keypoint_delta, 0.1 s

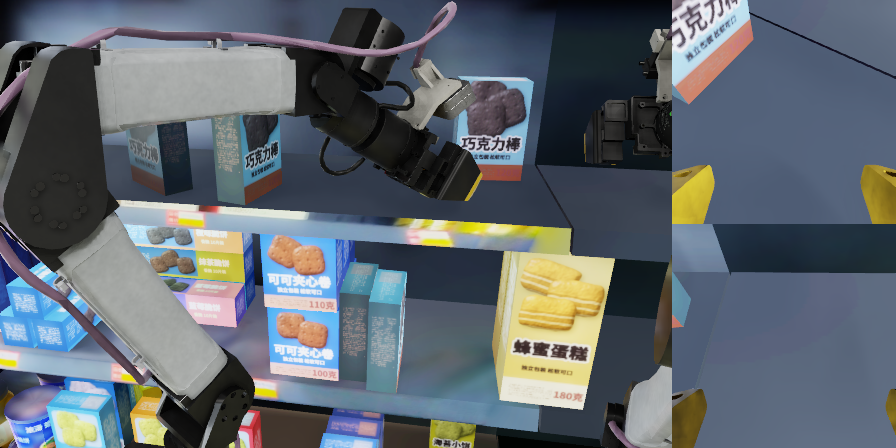R 360 168 624, 11 55 83, 99 0 -13, 94. L 135 202 641, 77 53 36, 43 -1 -90, 75. Camera 487, 0 38 93, 100 0 0

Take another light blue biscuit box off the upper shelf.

R500500500 L499482545509475455545470477
